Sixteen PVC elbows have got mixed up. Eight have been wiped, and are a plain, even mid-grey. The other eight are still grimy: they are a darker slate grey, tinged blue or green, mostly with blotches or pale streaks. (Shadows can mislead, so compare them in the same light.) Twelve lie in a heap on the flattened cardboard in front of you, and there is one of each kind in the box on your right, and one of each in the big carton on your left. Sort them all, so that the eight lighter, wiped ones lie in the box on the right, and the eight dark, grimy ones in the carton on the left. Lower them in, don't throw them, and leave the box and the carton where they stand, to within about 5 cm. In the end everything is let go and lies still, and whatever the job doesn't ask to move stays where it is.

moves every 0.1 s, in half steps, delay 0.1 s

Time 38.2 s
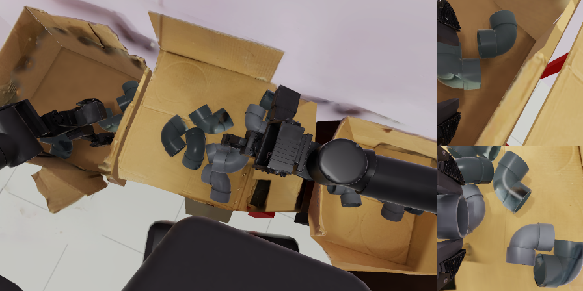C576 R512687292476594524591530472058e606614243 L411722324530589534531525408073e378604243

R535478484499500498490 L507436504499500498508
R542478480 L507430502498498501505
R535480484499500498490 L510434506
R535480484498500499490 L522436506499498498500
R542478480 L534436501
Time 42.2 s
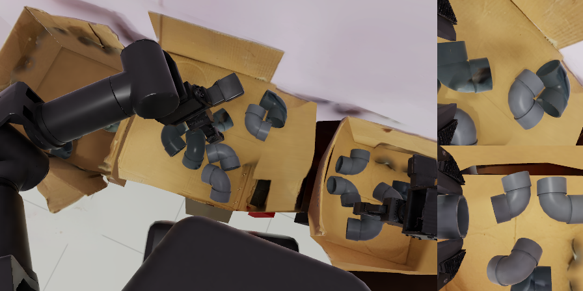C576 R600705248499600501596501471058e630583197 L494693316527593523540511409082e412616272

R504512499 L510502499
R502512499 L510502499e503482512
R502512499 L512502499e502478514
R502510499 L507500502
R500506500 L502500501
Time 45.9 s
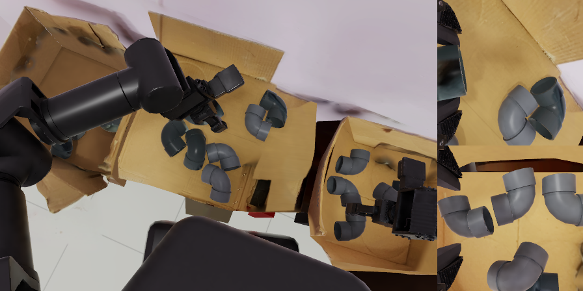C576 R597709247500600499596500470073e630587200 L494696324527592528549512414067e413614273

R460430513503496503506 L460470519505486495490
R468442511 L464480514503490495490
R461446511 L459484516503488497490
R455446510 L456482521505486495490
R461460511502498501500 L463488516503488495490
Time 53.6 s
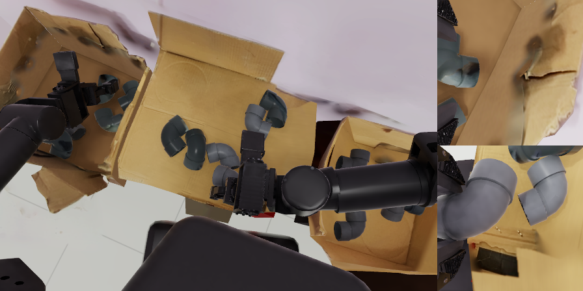C576 R508696259491600499599509485058e597610255 L401715357496574567600499506081e388621244

R556446491499488504490 L526458468489504499500
R553450489499488504490 L528458474491504496500
R551452490497486503490 L526460474491504496500
R553456489497486503490 L526462474491504496500
R554458493499488504490 L527460476491504496500e490486493
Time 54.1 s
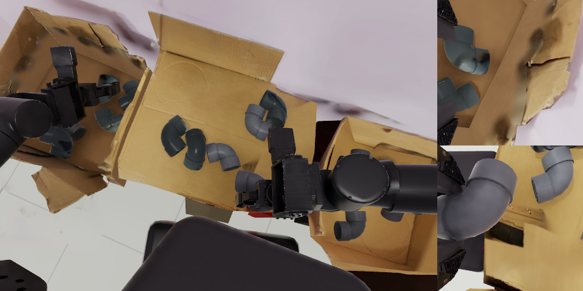C576 R523684255489599494599511498058e612598246 L407705348500580560600498504081e381614240

R557462488497490503490 L527462478491504498500e493490496
R557464488497488503490 L527466478491504498500
R557468488499488504490 L527472478491504496500
R559472490499488504490 L526470482493504496500
R563478487497488503490 L526474482493504498500
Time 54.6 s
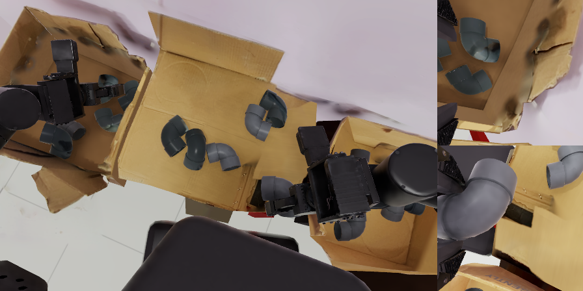C576 R538676251487599489598514510058e622589233 L414697342504585552600495501081e379611240

R563482489497488503490 L526476480493504498500
R563488489497490503490 L528478480491504498500
R565492488497490503490 L528478480491504498500
R565498488497488503490 L532478481493504496500
R565500486495488504490 L531480479493504498500
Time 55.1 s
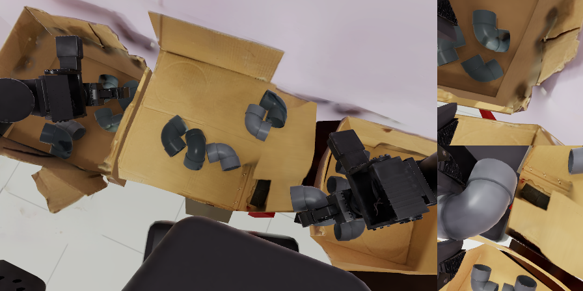C576 R556673246486598484596517522058e628584220 L421692336507589545600493499081e379609241

R563506487495488504490 L529482477493504498500
R563510489497490503490 L531484479493504496500
R563514487497490503490 L531486477491502498500
R562516485495488504490 L533486478491504498500
R560518483495488504490 L537490477491506496500
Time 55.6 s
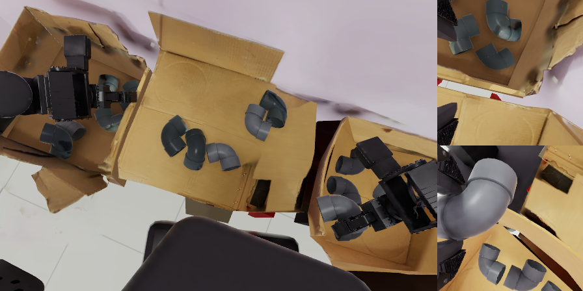C576 R571675242487597479592520533058e629583213 L427689330509592538600492497081e379608241

R558520486495490504490 L533490478493504496500
R556524484495490505490 L535492476493504496500
R554526485497488505490 L534494474491504498500
R551526482495488504490 L537494475491504498500e512518507
R547528481495488505490 L537494475493504496500
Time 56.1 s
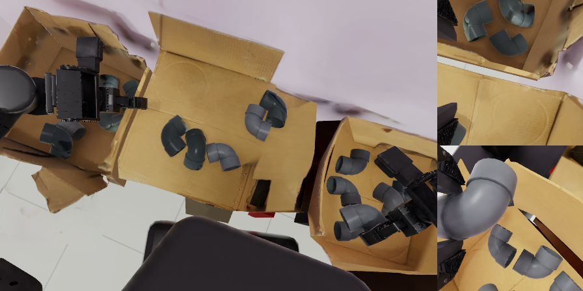C576 R590683238488596473586523545058e630583208 L436687323512595529599489495081e380610243

R545532481495488505490 L537496475493504496500
R542534478495488505490 L532496474491504498500
R541536476493488506490 L537496475491504496500
R541538474493488506490 L537494475493504496500
R541540474493488506490 L536496473493504498500
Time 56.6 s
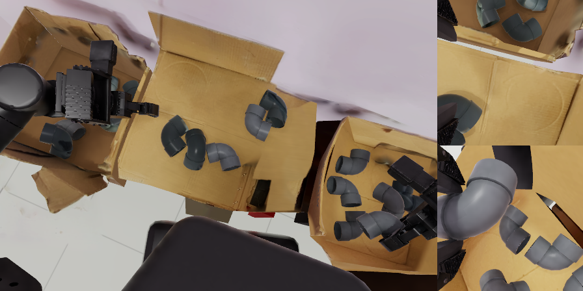C576 R605692235489595469580527554058e630584203 L444686316516596521599486493081e383613245

R542542474493490506490 L535496476493504498500
R544544473493490504490 L535496476493504496500
R547544475493490504490 L535494476493502498500
R524526483495494504490 L523496485
R521522486497496503490 L521496486495502497500
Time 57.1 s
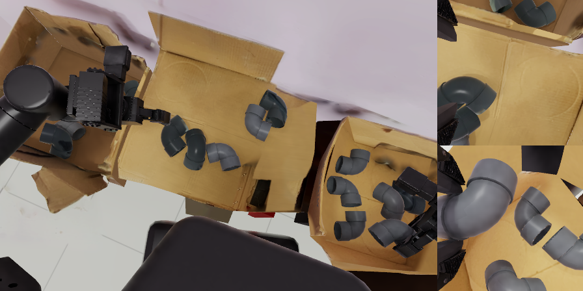C576 R617702231490593465573531561058e630585201 L451685310517597515598484492081e385615246

R524526489497492505490 L519496486
R529526484497494503490 L521498486496502499500
R512516490 L516500489
R509512493499498502490 L512498492
R509514495 L510498493498502499500
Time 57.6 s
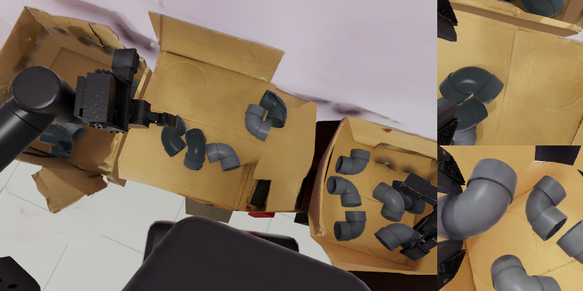C576 R623707228491592463570532564058e630586201 L456685307518598511598482492081e386616247

R512514490497498503490 L512500490e498490507
R508512492 L509500493e496488507
R507508494498498501490 L505498495
R505508495 L507498496
R503508497499498502490 L507498496498502499500
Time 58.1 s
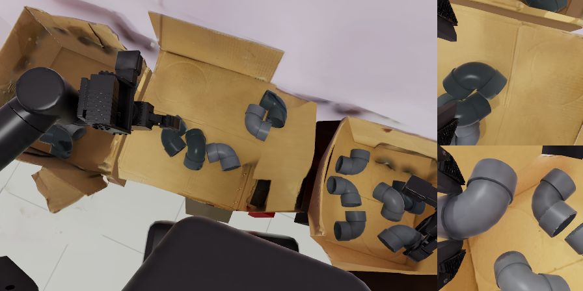C576 R627710227492592462568533565058e630587202 L458685305519598510598482491081e386615248

R505508496 L507498494
R503508495499498502490 L507498496
R499504496 L505500496
R495500497 L503500497e497490505
R495500497 Le497490505
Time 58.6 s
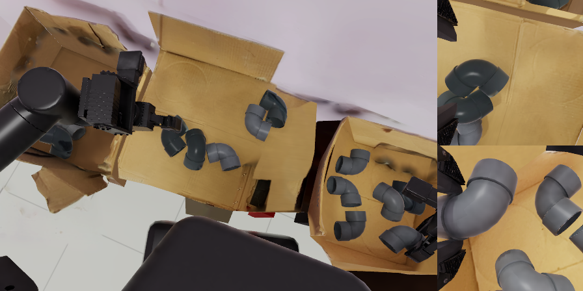C576 R629712227492592462567533566058e630588202 L459685304520598509598481491081e386615248

R495500497
R495500497
hold
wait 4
R506528500 L507528502501500498500
R512554499 L512556505
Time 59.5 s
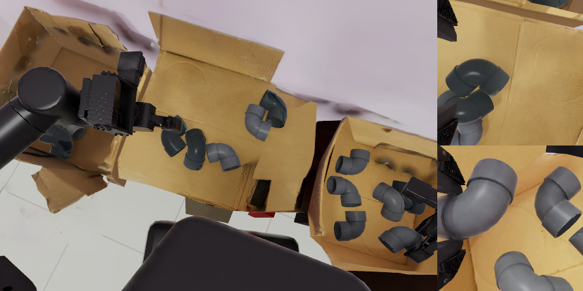C576 R628713227491592462567534566058e630588203 L460685305520597509598481490081e386614249

R513566494 L511570501499500498500
R509566493 L513570501499500496500
R505556495 L511562501
R507546494 L510554499
R505534496 L508538500500500500490
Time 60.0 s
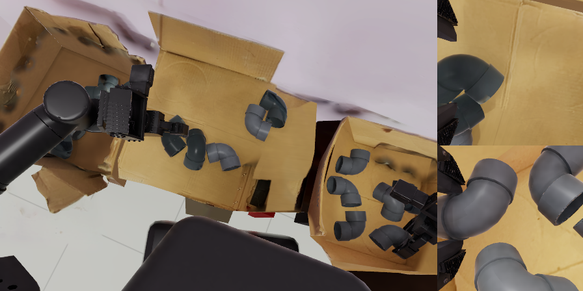C576 R629727227491592462567534566058e628595212 L463700306523597510597478490081e390620249

R503526497 L504528499500500500490
R503514497499500498514 L502514499500500500460
R503504497499500498514 L499506498498500501460
R502502499500500500512 L500504500498500501460
R500502500500500500506 L498504501501500502460
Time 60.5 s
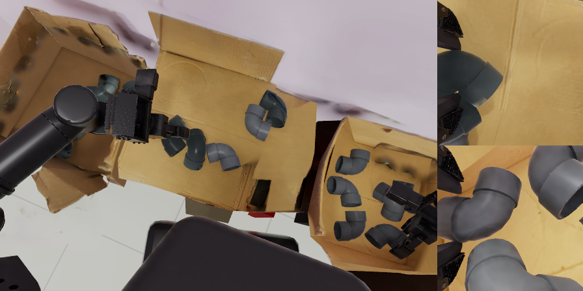C576 R629731227491592461567534566066e627598214 L464705306523597510597478490059e392622249

L498504499501500502460
L498504499500500500460
L498504499
L498502499
R501474510 L498488499
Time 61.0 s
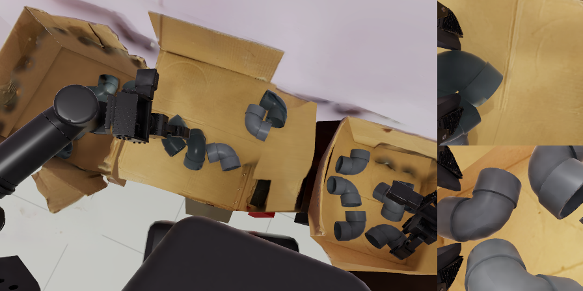C576 R629732227491592461567534566070e627597214 L464705306523597510597478490059e392622249

R499446519 L498474499
R487434528 L499462502
R473436530504502501500 L498458507
R469444531506502500500e508480471 L496462507
R466446528506504500509 L490464509500498500490
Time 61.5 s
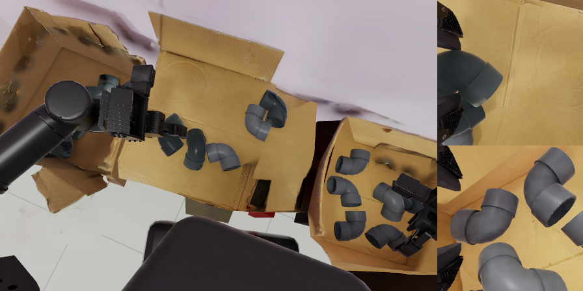C576 R627720230491592461568534565070e629592210 L463700305522597509597478490059e390620249

R457446524506506500509 L482464509501496502490e491492496
R459450524506506500508 L482468511e490492494
R461450530508506500505 L483474507500496500490
R458446528508508500500 L477476508
R463454525508506498500 L480478512500496500490
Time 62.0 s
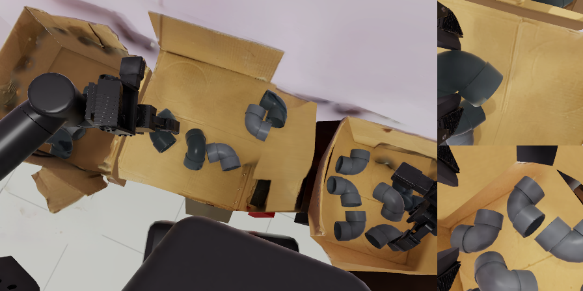C576 R616706236490594466572530562080e630588205 L458693307520597509598480494059e387617248

R464456527508506498500 L478482510500494500490
R458450526508506500500 L473486508500494500490
R468460526508504500500 L477488506
R465462524508506498500 L476492505501496502490
R457458524508508498500 L468492503499494502490
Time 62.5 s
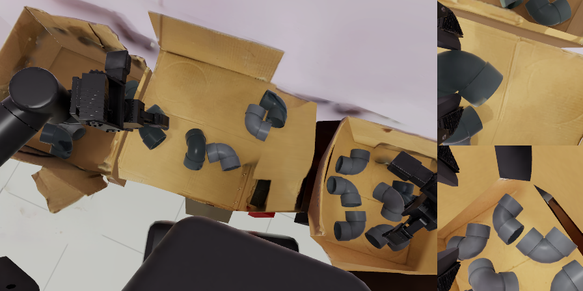C576 R607696240489595471575527560080e630585204 L452690308519598509598481497059e385614247

R472472525508502498500 L478494502
R472474525508504498500 L476496505500496500490
R457468524508508498500 L469496502498494501490
R450466537510506497500 L459498503499492502490
R449468535510506497500 L461500502499492502490
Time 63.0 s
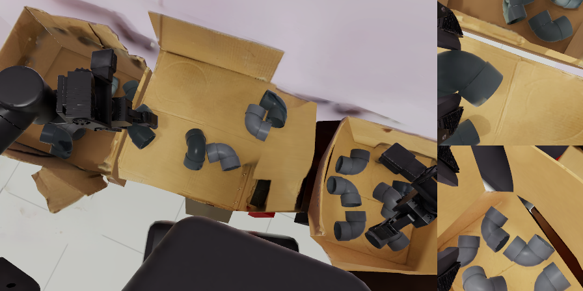C576 R595687245489597477580522556080e630584208 L443690308517598508599483503059e382611245

R449472535510508499500 L461500502499492502490
R448476535510510499500 L461500502499492502490
R445482534510510497500 L461502502499492502490
R445486532508508498500 L463502502499492502490
R443492528508508498500 L463502500499492502490
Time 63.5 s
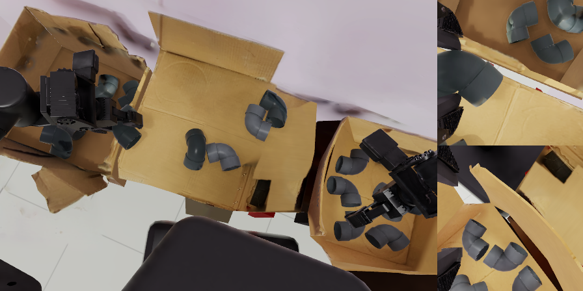C576 R580681252488598486584517551080e629585216 L433691308513599507599486510059e379607242

R442494529508508498500 L463504500499492502490
R439498525508508498500 L461504501499492502490
R439500525508508498500 L463504502499492502490
R437504522506508500500 L461504502499492502490e496500493
R438506523508508500500e484526531 L463506502499492502490
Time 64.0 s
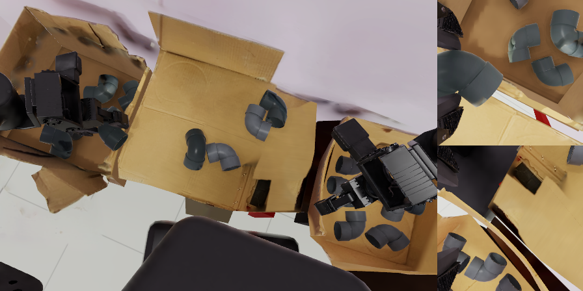C576 R565680258489599493588513545080e626587224 L423693308510599506598489517059e377605240

R437508522508508498500e482530534 L463508500499492502490
R434508523506508500500 L465508499499492502490
R434508525506506500500 L461508501499492502490
R436510522506506498500 L463508502499492502490
R437512520506508498500 L463510500499494502490
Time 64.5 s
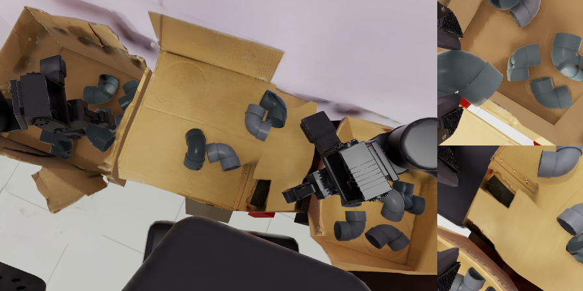C576 R547682266490600501592508539080e621593234 L412696307506600505597493525059e376604238

R437512520506508500500 L465512499499494502490
R437512520506508500500 L465516499497492503490
R437512522506508498500 L469520500499492502490
R438514523506506498500 L477524500498494501490
R440516525506508498500 L479528498498494501490
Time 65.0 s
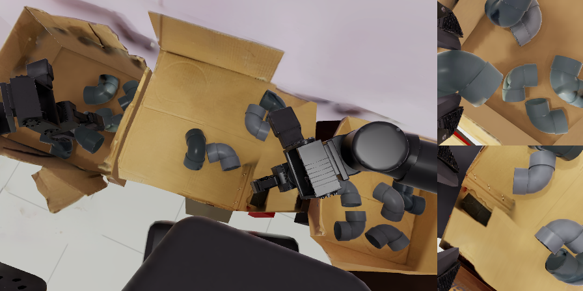C576 R533684271492599507594506533080e613599244 L404700307504600503595496531059e376604238

R442518524506508498500 L487532499499494502490
R440520523506508498500 L494536500499492502490
R466514514 L504522499
R472514512502502499500 L504518499
R468516519504504499500 L505520503500498500490
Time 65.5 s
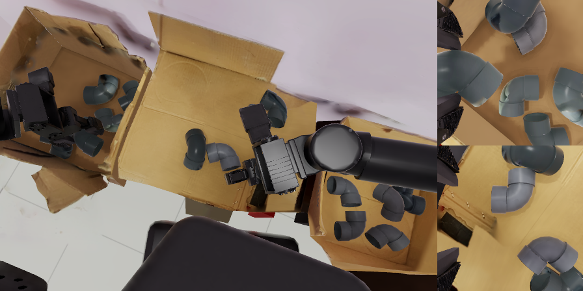C576 R518688276493599512596503528080e602606252 L400708305501600501593498536059e377607238

R465514516504504499500 L506524500498496501490
R484510509 L507512502
R486508508502502499500e486488516 L505508503
R484508511e483484519 L503508503502498501490
R484506511502502499500 L505510503
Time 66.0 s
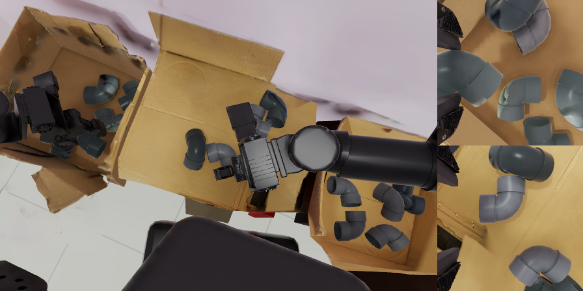C576 R512691280494599515597502525080e596608256 L400712305501600500592499538059e379610239

R488506510 L506508500
R490506507 L507506502499498498490
R491506507502502499500 L505506503
R491506507e489486513 L505504505
R491506505e488482516 L504502505
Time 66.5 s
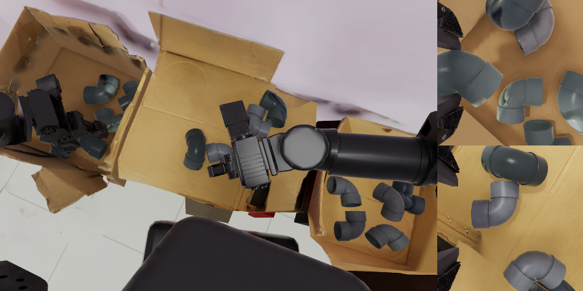C576 R508693281494599516597502524080e592608259 L401715305500600500592500540059e379611239

R494502508502502499500 L504502505
R497500505 L505500505
L505498505
L505498505
L505498505
